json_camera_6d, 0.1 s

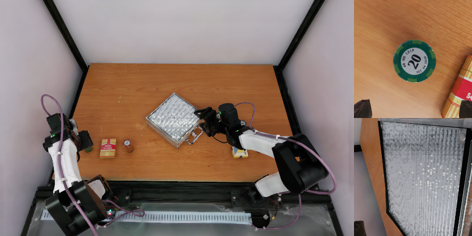R 100 4 954, -62 -23 75, 38 75 54, 68. L -404 110 894, -18 16 97, 88 -41 23, 58. Camera 934, -1 -52 -85
{"right": {"position": [0.100, 0.004, 0.954], "rotation": [0.689, -0.622, 0.373, 0.384, 0.749, 0.540], "gripper": 0.068}, "left": {"position": [-0.404, 0.110, 0.894], "rotation": [-0.436, -0.897, 0.071, 0.881, -0.410, 0.234], "gripper": 0.058}}

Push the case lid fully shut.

{"right": {"position": [0.109, 0.010, 0.934], "rotation": [0.676, -0.630, 0.383, 0.409, 0.752, 0.517], "gripper": 0.068}, "left": {"position": [-0.404, 0.110, 0.894], "rotation": [-0.436, -0.897, 0.071, 0.882, -0.410, 0.233], "gripper": 0.059}}
